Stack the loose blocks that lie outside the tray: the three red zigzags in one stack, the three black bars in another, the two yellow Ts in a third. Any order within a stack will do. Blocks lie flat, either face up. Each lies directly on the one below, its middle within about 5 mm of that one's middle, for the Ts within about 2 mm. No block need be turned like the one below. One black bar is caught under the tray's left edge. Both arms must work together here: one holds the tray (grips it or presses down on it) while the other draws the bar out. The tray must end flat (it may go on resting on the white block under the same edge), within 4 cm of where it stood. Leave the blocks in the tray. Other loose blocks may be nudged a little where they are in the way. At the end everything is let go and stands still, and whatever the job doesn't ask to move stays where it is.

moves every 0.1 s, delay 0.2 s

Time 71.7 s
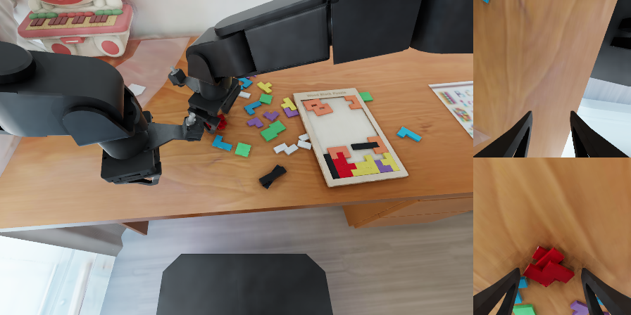C559 R491597337500600500545500589067e557511319 L465582296501600500524500403041e393503289

R502480507501516500500
R505479512502518501500
R508482513502518501500
R512487515501519501500
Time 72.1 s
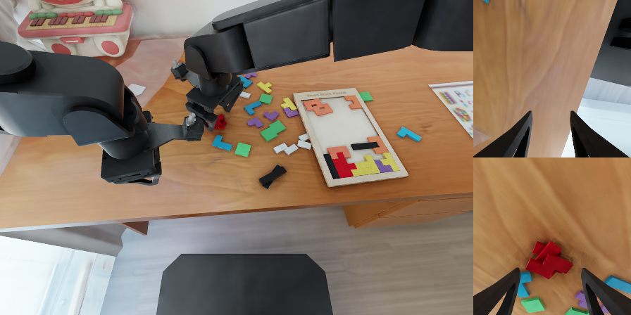C559 R492594337501600499558501582067e558510319 L465582296501600500524500403041e393503289

R512489516501519501500
R511490516501519501500
R512492517501519501500
R512494518501520501500
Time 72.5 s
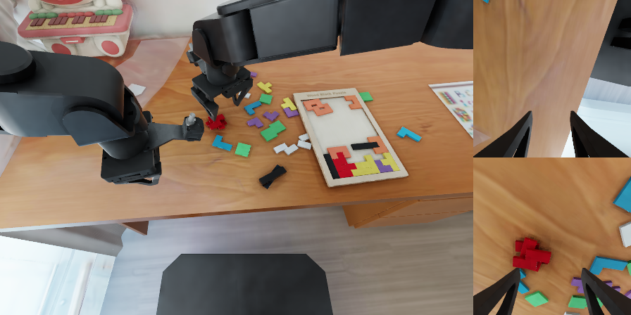C559 R496591341501600499577500564067e561509319 L465582296501600500524500403041e393503289

R514494520501521501500
R513497518500521501496
R513498516500521501500
R513499517500521501500e508513500
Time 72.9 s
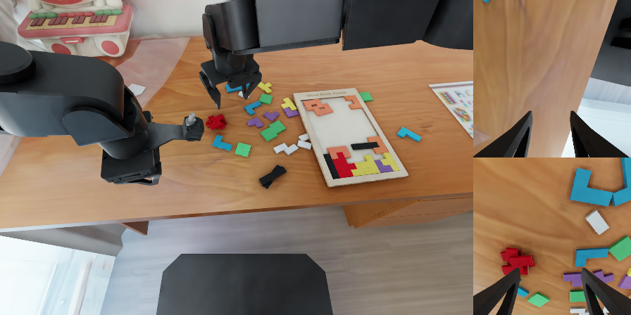C559 R500589346501600500591499541067e563510319 L465582296501600500524500403041e393503289

R513498516500521501500e508513500
R514500517500521501500
R515499517500520501500
R514498518500521501500
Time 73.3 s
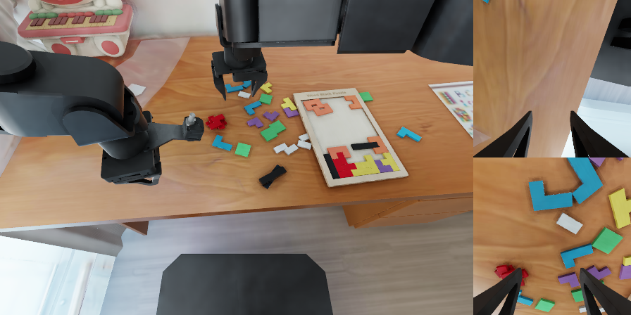C559 R504589351501600500599499514063e564514319 L465582296501600500524500403041e393503289

R515499517500522501500
R514500517500522501500
R512500515500521502500
R511500515500521501496
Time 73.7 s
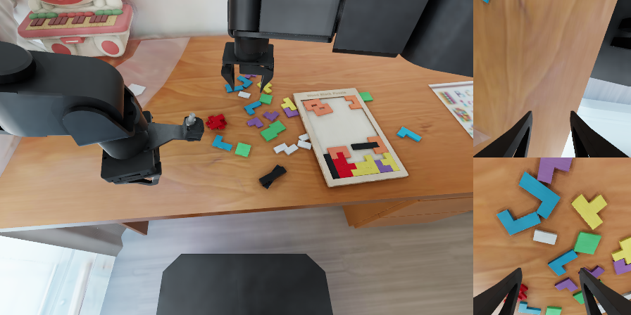C559 R510589356501600500599499486063e565517319 L465582296501600500524500403041e393503289

R510500513499520501500
R510501514499520501500
R507501513499520502500
R503502512499520502500
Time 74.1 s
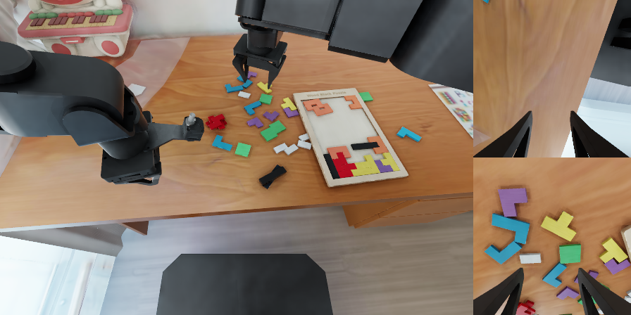C559 R517589362502600501591499458059e566521319 L465582296501600500524500403041e393503289

R502501512500519502500
R502518511500519501500
R504508512502512499500
R497499502498506503500 Le502507505
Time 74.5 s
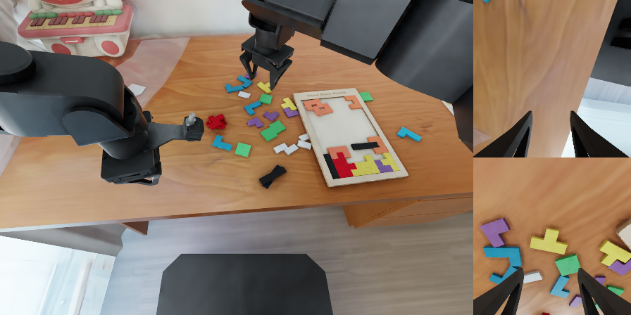C559 R520592366501600501577500436059e565524319 L465582296501600500524500403041e393503289

R494495499 Le502505505
R494485499 Le500499502
R498500500498508500500e491500499 L499495494496498500500e503502506
R496493505501507500500e491495499 L498483505e504491505
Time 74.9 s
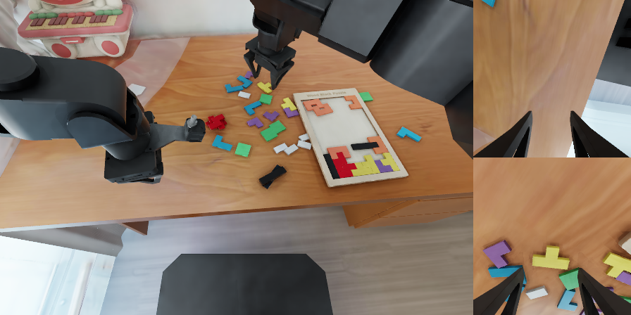C559 R522594369500600502571501430059e565525319 L466583297500600504523504403041e393505289

R493492498498505502500e492490499 L500485504e503491504
R493483496e496482500 L498487502e504488504
R494475501e496477501 L498487502e503486504
R493474502e496477501 L498488503e503486503
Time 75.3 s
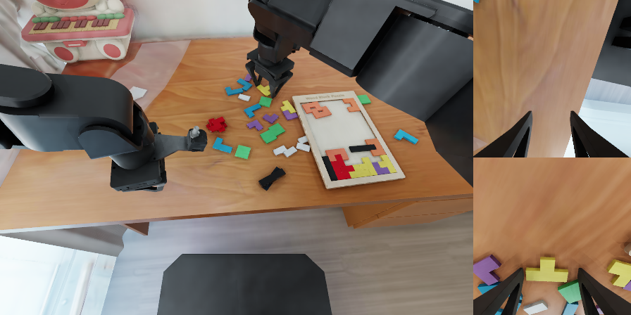C560 R517607360500600500566500425059e557538309 L460594286501600501523501403041e387516280

R493476501e496478501 L497490502e502486503
R493476501e496477502 L497493501e501487502
R495485503501503501500e494486500 L498494501e503492503
R498482505501503500500e495484501 L498495501
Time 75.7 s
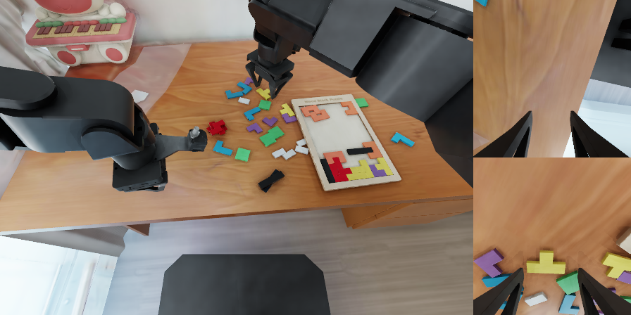C560 R524604361500600499565499424059e564534311 L466591289502600501523501403041e393513284

R497488502499505501500e493489500 L498494499e503492503
R495487501500503500500 L499491503e502487503
R494494500 L499493503
R493498498e493497499 L498494502e502491502
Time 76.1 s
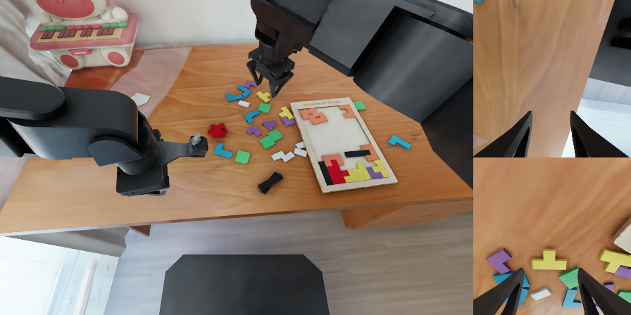C561 R524604363500600501561501421059e563535311 L466595289501600501522500402041e393516285

R493501499 L498497501
R494503499 L498499501
R492506497
R492506499
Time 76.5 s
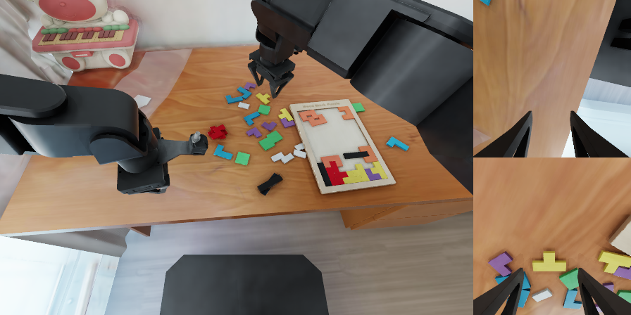C560 R524605365501600501560500420059e561535312 L464594292501600501522501402041e391514288

R493503499
R494502499e491509497
R494503499e491511497
R485504493498500503500
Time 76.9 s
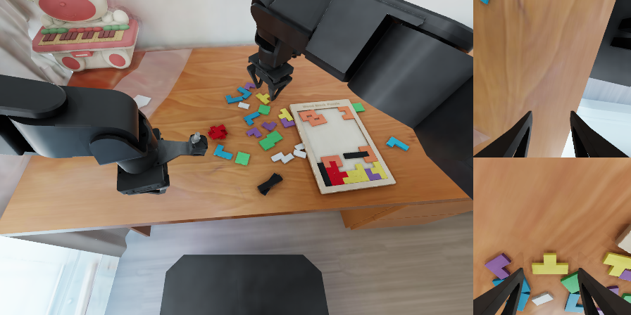C560 R524607366501600502559500420059e561537312 L464594292501600501522500402041e391514288

R487500496
R490496499
R493496500
R493496500
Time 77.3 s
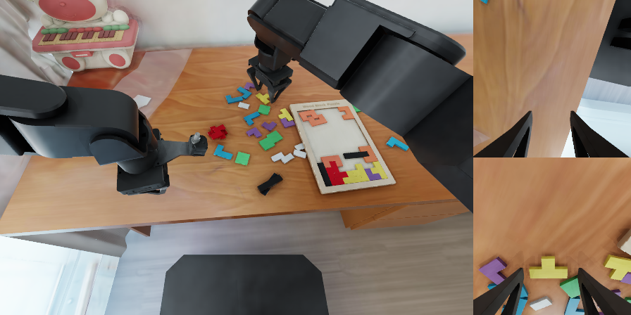C560 R523609364500600500559500419059e559540311 L464594291501600500522500402041e391514288

R494496500
R494496500
R496497500
R499497501
R501498501
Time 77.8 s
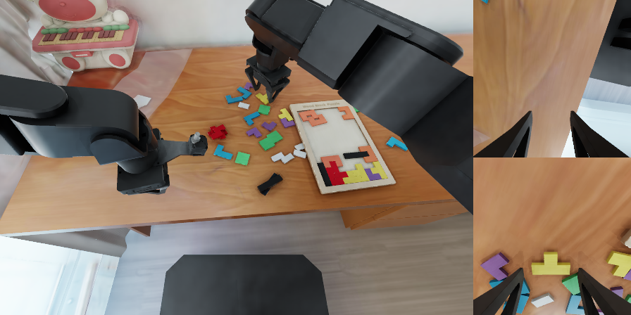C560 R522608364500600500559500420059e559540311 L463594292501600500522500402041e391514288

R501498501
R501498501
hold
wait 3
R501501500500499500493
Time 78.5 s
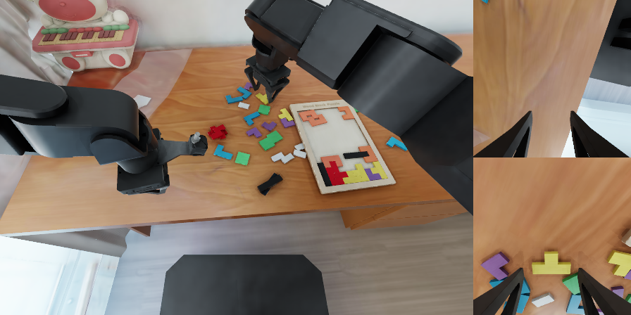C560 R522608364500600500559500420059e559540311 L463594292501600500522500402041e391514288

R503503501500499500493
R504505501
R504506500
R503505500
R501504499
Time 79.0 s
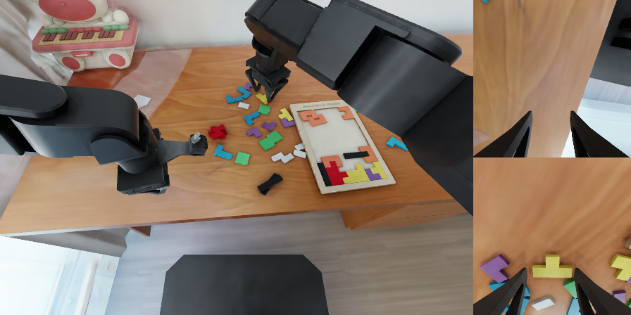C560 R522609365500600501560501420052e558540311 L463594292501600500522500402041e391514288

R501504498
R500503498
R500503498
R500503498
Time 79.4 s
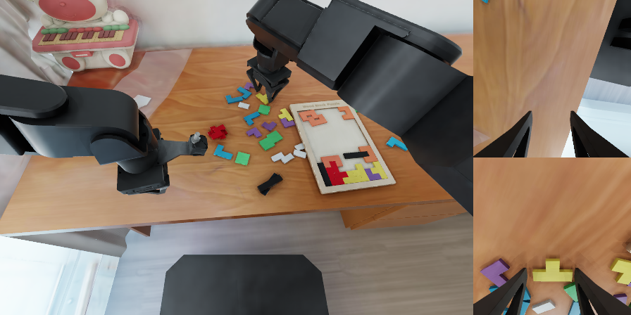C560 R522610365500600501560501420052e558540311 L463594292501600500522500402041e391514288

R500502497
R499502498
R499501498
hold
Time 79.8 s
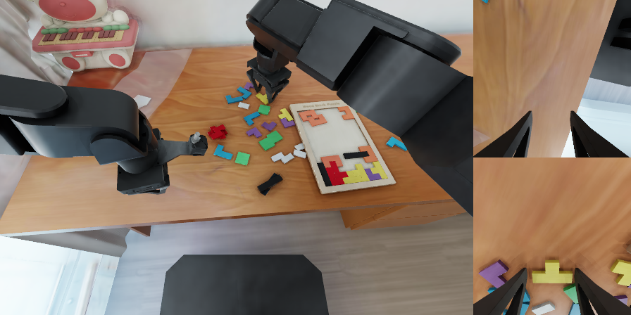C560 R522610365500600501560501420052e558540311 L463594292501600500522500402041e391514288

hold
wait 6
R500499500500500500483
R500499500500500500483
R500498500500500500492
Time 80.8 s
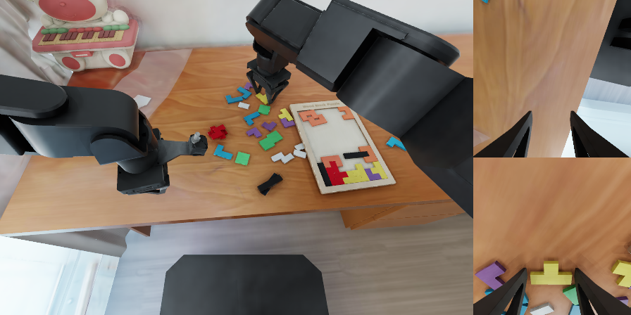C560 R522611365500600501560500420048e558541311 L463594292501600500522500402041e391514288

R500498500500500500494
R500496500500500500494
R500494500500500500493
R500490501
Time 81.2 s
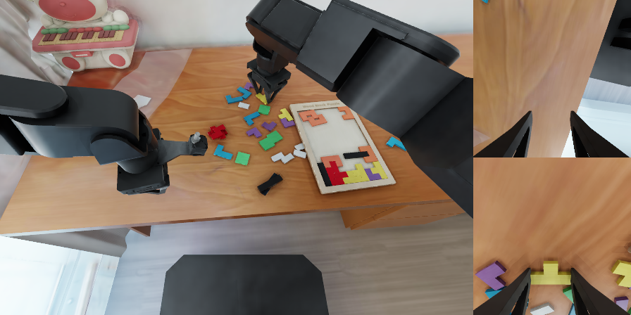C560 R522611365500600500560500420043e558541311 L463594292501600500522500402041e391514288

R500486502500500500504
R502476503501492501500
R504469503501484500500e515471505
R511464507504479498500
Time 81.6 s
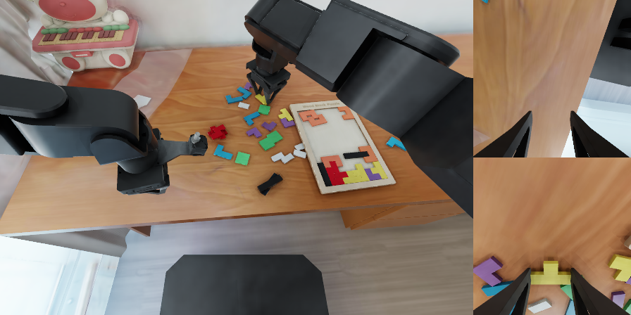C560 R521610363499600498561499421043e559539311 L463594292501600500522500402041e391514288

R516470507505481498500
R515482501503481498500
R512488499501481499500
R511490498501481499500
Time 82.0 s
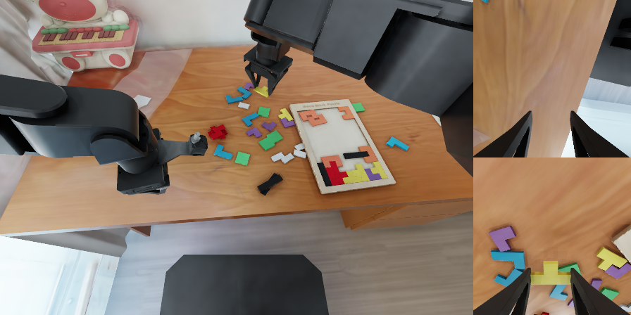C560 R521602362499600499581500441043e563531313 L463594292501600500522500402041e391514288

R513489500502481499500
R514489500502481499500
R515490501502482498500e518487498
R514490501502482498500e518489498
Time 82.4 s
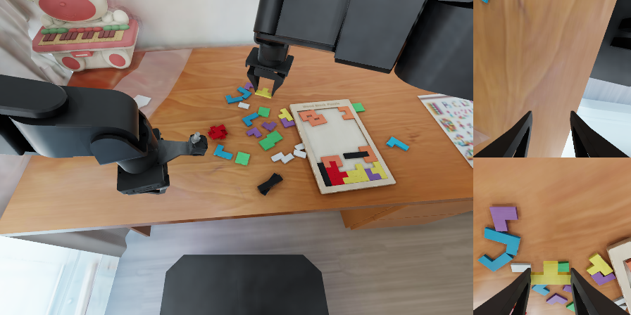C560 R521601360498600498593501464043e567526313 L463594292501600500522500402041e391514288

R512492499501482500500
R513491500501482499500
R514489501502483499500
R514489502502482499500
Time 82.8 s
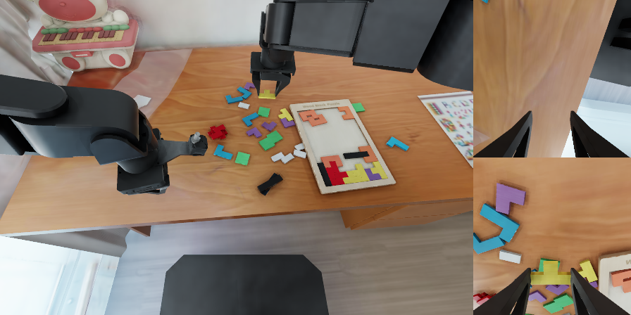C560 R523601358498600498600501495043e573523312 L463594292501600500522500402041e391514288

R514490500501482499500
R515491501502483499500
R514490501502483499500
R514491500502483499500
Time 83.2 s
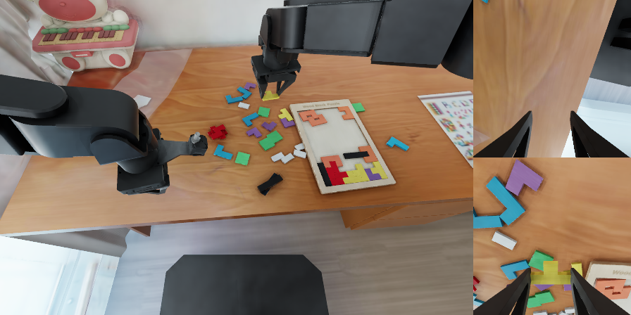C560 R524601356499600498597502524043e577520312 L463594292501600500522500402041e391514288

R514491501502483499500
R514491501501483499500
R514491502501483499500
R514491502502483499500
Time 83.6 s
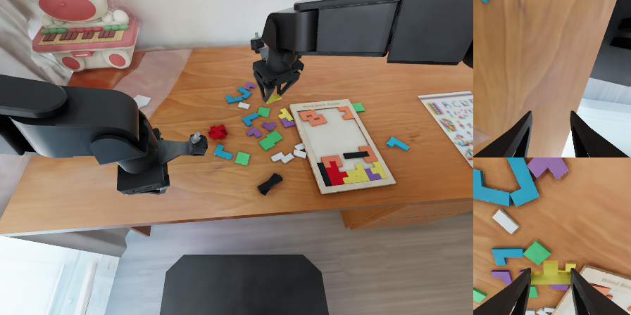C560 R525601354499600498587502550043e580518311 L463594292501600500522500402041e391514288

R515491502502483499500
R515491501502483499500
R514491502502483500500
R513492502501483500500
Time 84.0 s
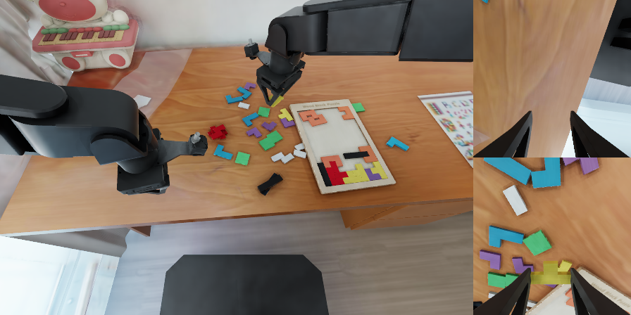C560 R527601352499600498569502573043e582516310 L463594292501600500522500402041e391514288

R514492503502484499500
R514492505502484499500
R516491506502485499500
R517492508503485499500
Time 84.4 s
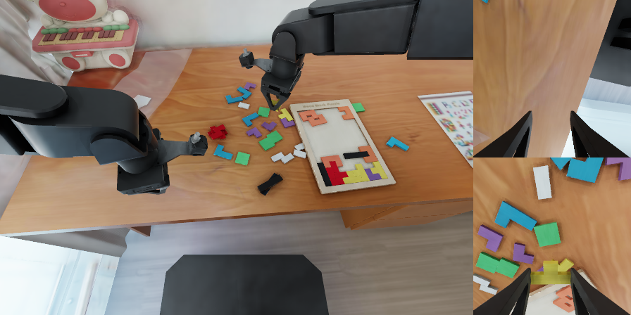C560 R528601349499600497544503590043e584515310 L463594292501600500522500402041e391514288

R517492507503485499500e510495497
R516492507502485499500e509496497
R513493506501486501500
R512494507502485501500
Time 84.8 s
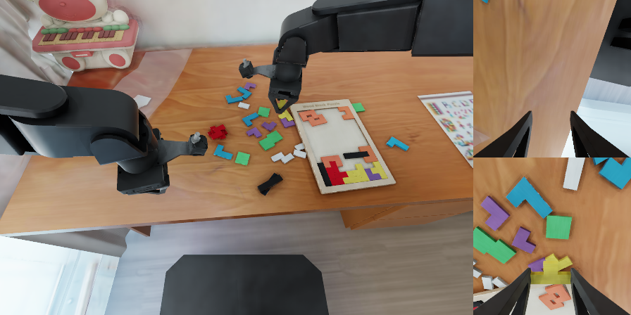C560 R530601347501600498517502599043e584514309 L463594292501600500522500402041e391514288

R512494506501485500500
R511495506501489500500
R508495508502493500500
R506498507
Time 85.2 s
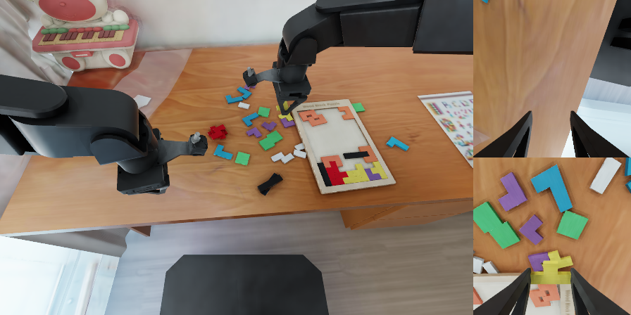C560 R532601346500600497491503600043e585514309 L463594292501600500522500402041e391514288

R505500508
R505502507
R505501506
R504503504
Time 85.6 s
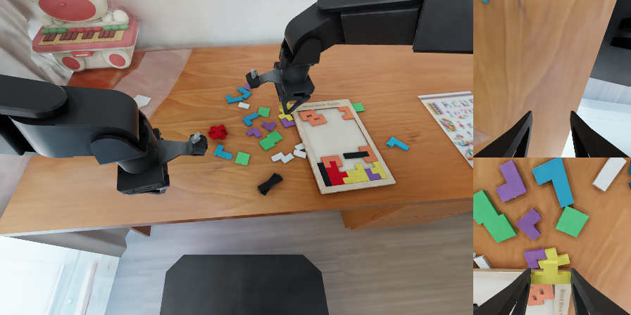C560 R533602347500600499486501599043e585514309 L463594292501600500522500403041e391514288

R504505504
R503503504
R502502503
R501501504
